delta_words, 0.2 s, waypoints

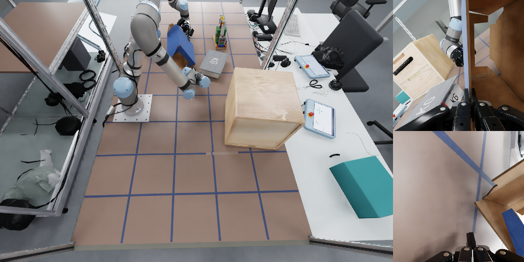R -19 969 1065, -29 53 80, -18 -85 50, 0. L -54 864 1381, 12 5 -99, -79 61 -7, 4. Camera 993, 2 87 49, 100 -2 0

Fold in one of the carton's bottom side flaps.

R left 15 down 4 away 17 tipaway 0 L close 4
